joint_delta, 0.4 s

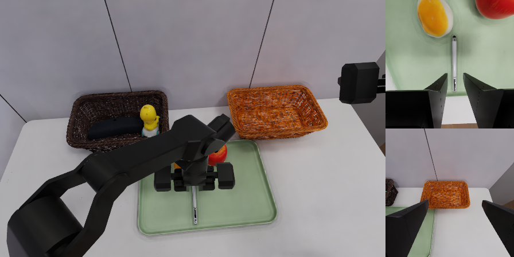R joints -1 70 73 -44 -1 0, 354 -332 365, 76 0 -65, -1 -100 0, 85. L joints -48 133 104 -61 0 -45, 294 -4 73, 0 1 -100, -7 -100 -1, 24. Camera 54 25 667, 59 -6 -80, -11 -99 0

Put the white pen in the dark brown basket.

L502524479545500497501
